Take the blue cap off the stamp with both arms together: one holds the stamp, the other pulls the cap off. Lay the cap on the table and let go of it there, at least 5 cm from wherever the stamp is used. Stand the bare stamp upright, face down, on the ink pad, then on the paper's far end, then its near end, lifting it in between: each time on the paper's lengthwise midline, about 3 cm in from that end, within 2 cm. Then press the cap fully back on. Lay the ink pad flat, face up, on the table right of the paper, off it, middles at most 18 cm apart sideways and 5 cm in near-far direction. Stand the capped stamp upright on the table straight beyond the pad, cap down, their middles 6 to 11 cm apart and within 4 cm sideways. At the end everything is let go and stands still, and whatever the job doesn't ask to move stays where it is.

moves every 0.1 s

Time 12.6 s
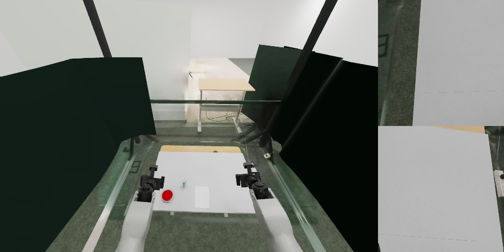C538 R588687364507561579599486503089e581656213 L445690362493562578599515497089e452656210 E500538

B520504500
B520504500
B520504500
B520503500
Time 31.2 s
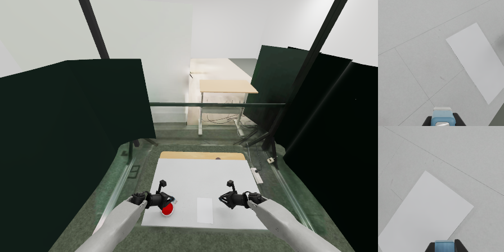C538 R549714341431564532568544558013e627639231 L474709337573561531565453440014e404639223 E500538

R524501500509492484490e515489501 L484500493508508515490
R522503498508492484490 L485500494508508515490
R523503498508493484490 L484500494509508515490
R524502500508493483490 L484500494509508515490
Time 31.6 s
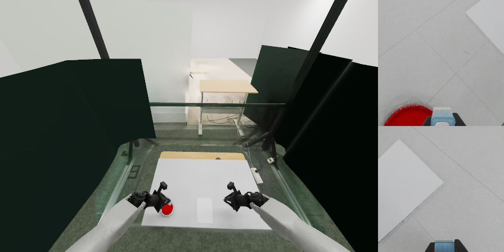C538 R556717340443575533568521570013e632635231 L468710335561573531565476428014e397634223 E500538

R523502500508493484490 L484501492508508515490
R521503500507493485490 L485501492508509515490
R517510500505496490490 L488504493506507512490
R512514501503498494490 L491507496504505508490
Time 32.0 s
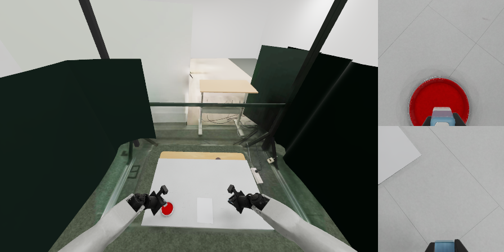C538 R563720340454581536564502577013e636632232 L462712333548581533560497420014e391629224 E500538

R507512501502499496490 L495507496503503504490
R502509500 L499507496
R501507502 L499508496
R501507502 L499510496
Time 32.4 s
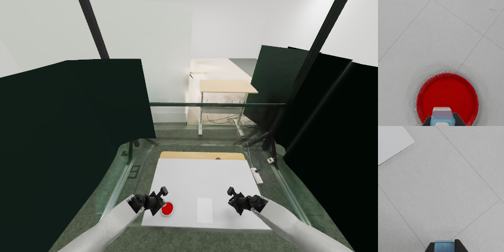C538 R564725339456582537564500577013e634633233 L461714334547582534558501419014e391629224 E500538

R502507502 L501509496
R501506501 L502508496
R501505501 L501507496
R501505501 L501507496
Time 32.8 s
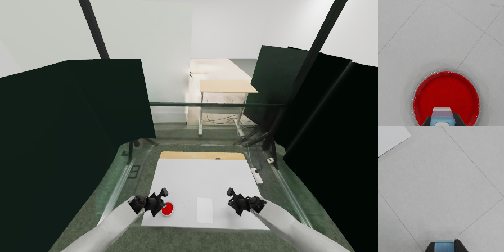C538 R564728339456582537564499577013e633634233 L461717333547582534558500419014e392630224 E500538

R501504501 L501505497
R501501501 L501503497
R501498502 L501501497
R502498502 L501501497
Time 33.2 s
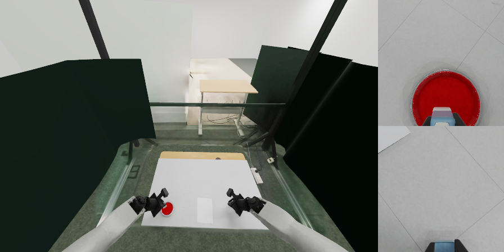C538 R564729339456582537564499577013e632634234 L462717333547582534558500418014e393631224 E500538

R502498502 L500501496
R502498501 L500501497
R502498501
hold
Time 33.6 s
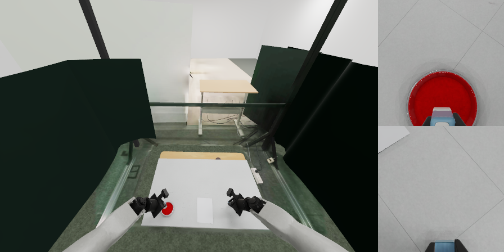C538 R564729340456582537564499577013e632634234 L462718333547581533558500418014e393630224 E500538

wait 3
R500502500
R500505500
R501507500
R498507499
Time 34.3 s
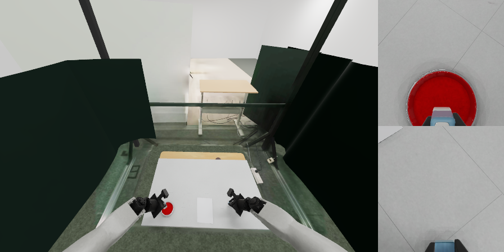C538 R565731340457582538564499577013e631635234 L462718332547581533558500418014e393630224 E500538

R497504499
R498504499
R498505500
R499507499
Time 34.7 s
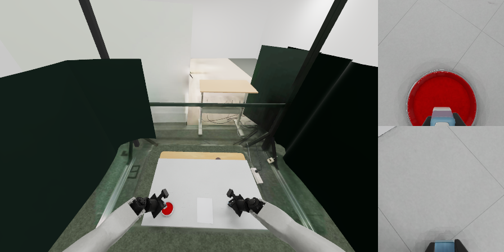C538 R565734340457582538564499577013e630636234 L462718332547581533558500418014e393630224 E500538

R498507499
R498504499
R498504499
R499505500
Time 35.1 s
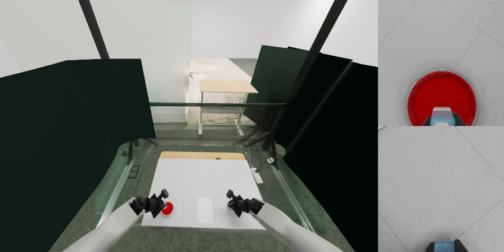C538 R565736340456582538564499577013e629636235 L462718332547581533558500418014e393630224 E500538

R499507499
R499508498
R500500500
R500500500500500500490
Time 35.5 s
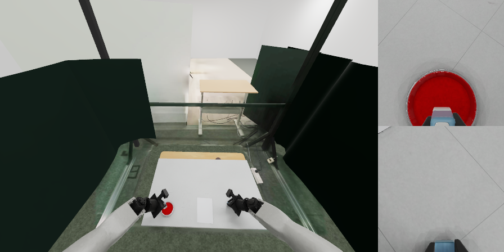C538 R564736342456581538564499577013e628637236 L462718332547581533558500418014e393630224 E500538

hold
hold
R500502498 L501501501
R500503498 L502503502
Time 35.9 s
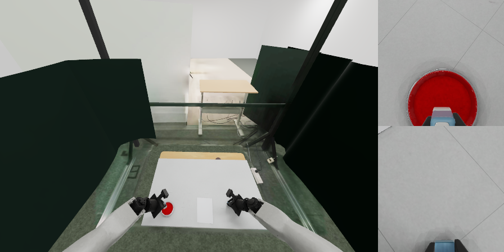C538 R564736342455581538564499577013e628637236 L461719333547582533558500419014e393631224 E500538

R500503498500500500514 L503505503
R500502498 L506505503
R501502498499500499511 L506505502
R499501497 L506505502
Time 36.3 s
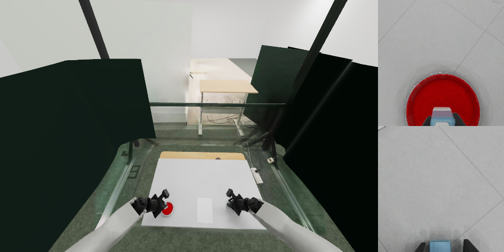C538 R565736343456581539564498577025e628637236 L463721333547582533558500419014e395632225 E500538

R500498495499500500508 L504505503
R502494494499500500508 L504505503
R506488490499500500509 L503505502
R510482493500500500505 L502505501
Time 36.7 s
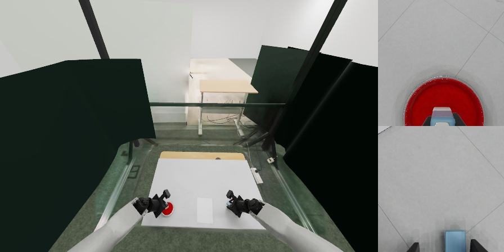C538 R565734339455581537563499577036e630636234 L464724334547582533558500419014e396633226 E500538

R511484496 L502504500
R510485499 L502503500
R507486499 L502502501
R505488497 L501503501
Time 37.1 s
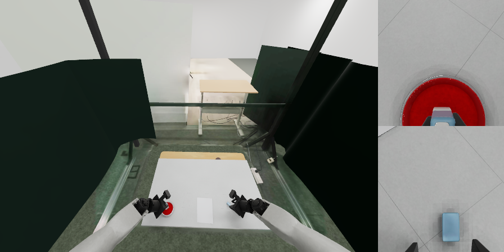C538 R567730338455581537563499578037e634633232 L464725334547582533558500419014e397634226 E500538

R506490498 L501502501
R505493500
R503495502 L500501498
R502496503 L499503495
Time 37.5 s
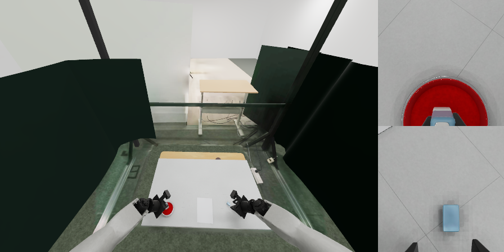C538 R568729337456582537563499578037e636632231 L464726335548581534558500419014e397634227 E500538

R501496502 L497504493
R501496502 L497505493
R501497501 L499505493
L499504494
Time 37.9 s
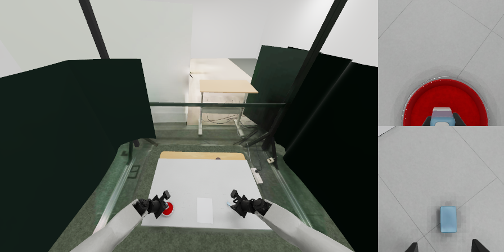C538 R569728337456581538564499577037e636632231 L464726334548580535558501419014e397634226 E500538

L499504494
L499504494
L499504495
L499503495
L499503495
L499503495
L499503496
L499489496
L499476496
L505474500
L513476509
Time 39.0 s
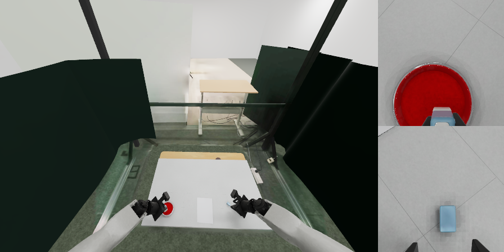C538 R569728337456581538564499577037e636632231 L463722331546583532558499419014e395632224 E500538

L525483514
L535488514
L542491514
L543492515
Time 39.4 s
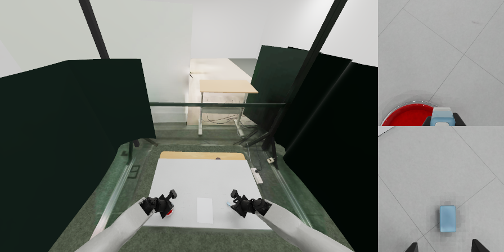C538 R569728337456581538564499577037e636632231 L475721333546583532558499418014e400636227 E500538

L533491515
L532491515
L534492515
L534493515
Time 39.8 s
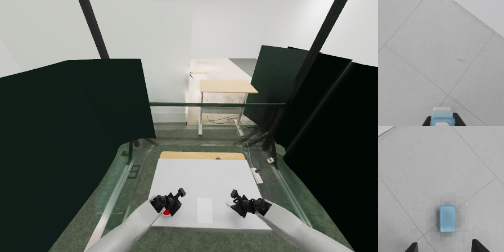C538 R569728337456581538564499577037e636632231 L487722336546583532558499418014e408640231 E500538

L540491515
L540491516
L538491517
L539490517
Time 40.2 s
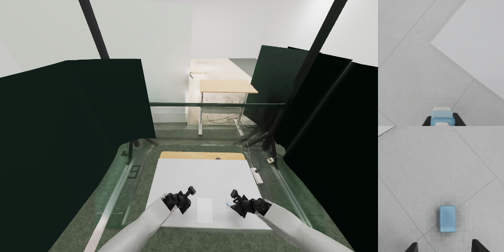C538 R569728337456581538564499577037e636632231 L501722339547582532558499418014e417644235 E500538

L539491516
L535491515
L536491514
L537492515
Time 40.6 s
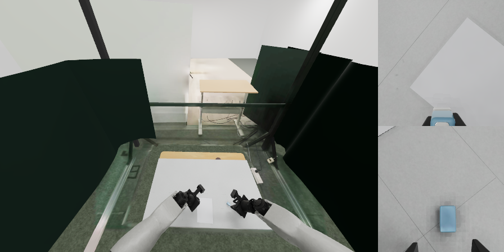C538 R569728337456581538564499577037e636632231 L515722341547582532558499418014e427647239 E500538

L527492514
L526491513
L524492513
L515493511
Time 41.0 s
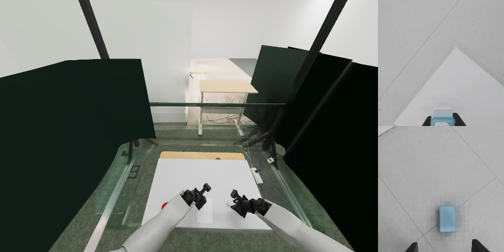C538 R569728337456581538564499577037e636632231 L524723344547582532558499418014e434649242 E500538

L512495509
L509501508
L505505509
L503505509
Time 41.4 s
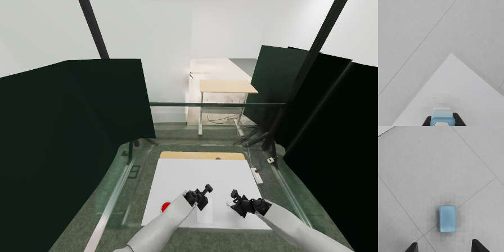C538 R569728337456581538564499577037e636632231 L526727344546583532558499418014e437649243 E500538

L503502508
L503500508
L502498508
L500498506
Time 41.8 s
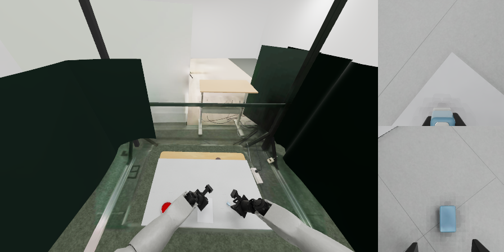C538 R569728337456581538564499577037e636632231 L526729344547582533558499418014e439649244 E500538

L498500502
L497501500
L497501499
L498500499
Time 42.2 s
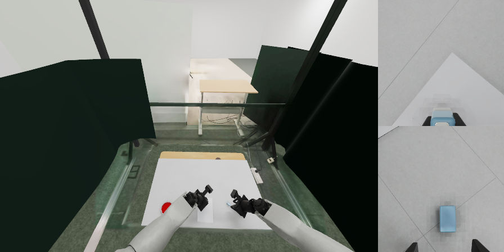C538 R569728337456581538564499577037e636632231 L526729344548581534558500418014e438650243 E500538

hold
hold
L498499500
L498499501
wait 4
L499486500
L499472499
L500473488
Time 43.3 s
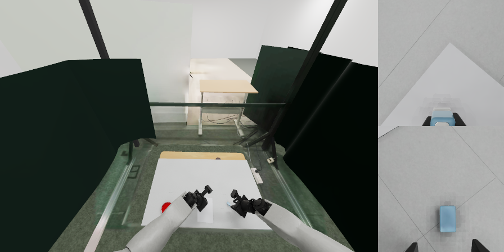C538 R569728337456581538564499577037e636632231 L524725342546583533558500419014e436649241 E500538

L506475479
L507486468
L508493463
L506495471
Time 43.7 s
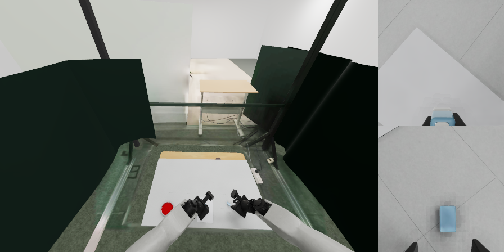C538 R569728337456581538564499577037e636632231 L525723329546582533558500419014e431650233 E500538

L506498481
L506500489
L505497497
L506498502
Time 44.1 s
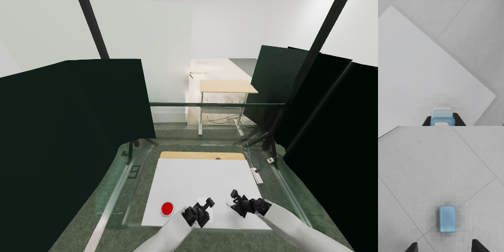C538 R569728337456581538564499577037e636632231 L525726323546583532558499419014e430651228 E500538

L506500506
L506502506
L505501507
L507498507
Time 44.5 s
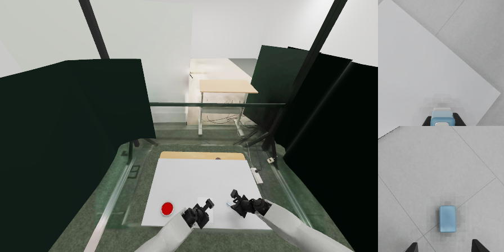C538 R569728337456581538564499577037e636632231 L525729323547582532558499419014e431651228 E500538

L505498504
L502499501
L501500499
L501500498
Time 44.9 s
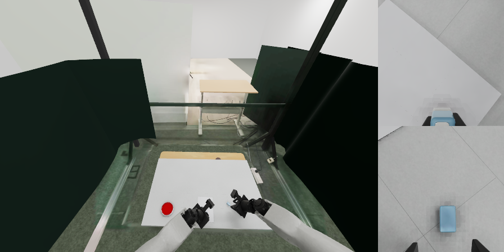C538 R569728337456581538564499577037e636632231 L525729324547581534558500419014e431651228 E500538

L501500498
L502499499
L502499500
L502499499
L502499499
L502499499
L502499500
L502499500
R496507505 L502492500
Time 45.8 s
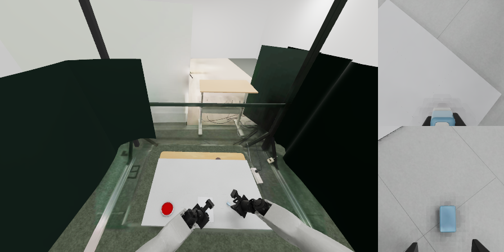C538 R569728337456582538564499577037e636632231 L525729324548581534558500419014e431651227 E500538

R492513509 L502486499
R491509509 L502487499
R489506509501500501495 L503485503
R491506509501499501495 L504482505
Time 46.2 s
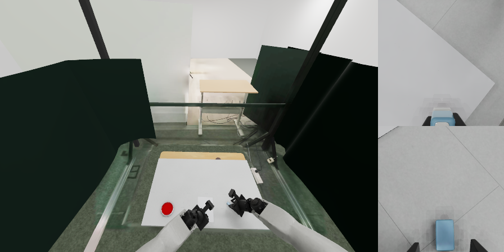C538 R567733340456581538565499576033e632635233 L524728321546583533558500418014e429651226 E500538

R493508508 L505481506
R493505506 L505483506
R493502505 L504485506
R495501503 L505484505
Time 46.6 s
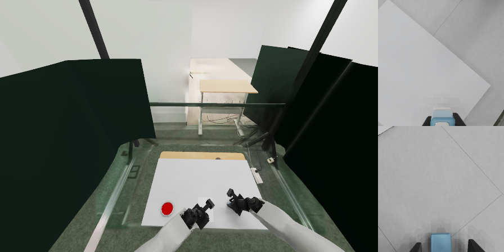C538 R565735342456581538564499576032e629636236 L524724322546582533558500418014e428650226 E500538

R496501502 L504483506
R496502502 L504483506
R496501501 L504484505
R496499501 L504487505
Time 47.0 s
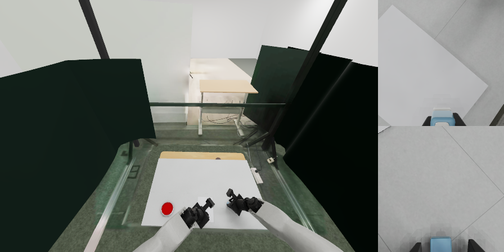C538 R565736342456581538564499576032e628637236 L524722322546582533558500418014e427650226 E500538

R497499501 L505490505e498497506
R497499501 L504491505
R497499501 L504491506
R497498501 L503490509
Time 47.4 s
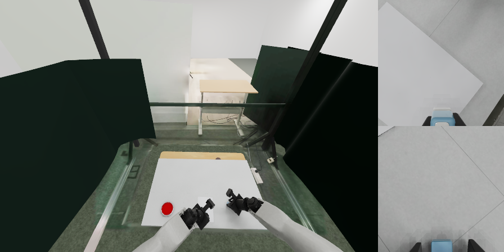C538 R564736342456581538564499577032e628637236 L524722321546583532558499418014e427650227 E500538

L504489509
L504491506
L502494503
L501498500
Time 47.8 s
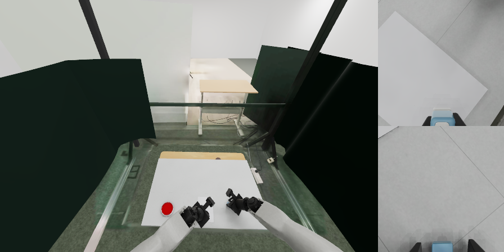C538 R564736343456581538564499577032e628637236 L525720323547582533558500418014e427650228 E500538

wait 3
R501501500501500500490
R501502499501500500490
R501503498500501500491
R500502499
